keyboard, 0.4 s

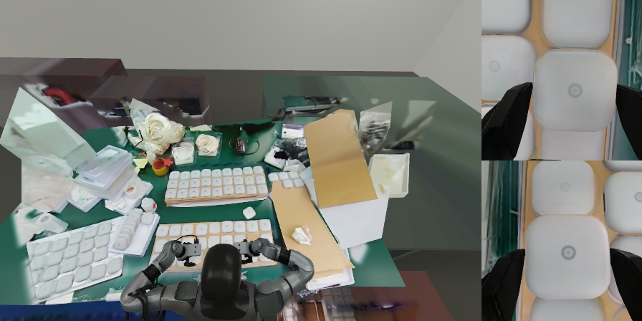R -3 979 233, -61 79 -3, -4 1 100, 64. L -215 977 222, 43 91 1, 5 -1 -100, 64. Camera 1029, 1 76 65, 100 -1 0

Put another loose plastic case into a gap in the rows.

R> a1 f20 s2 x11 L> d2 f21 s2 x11
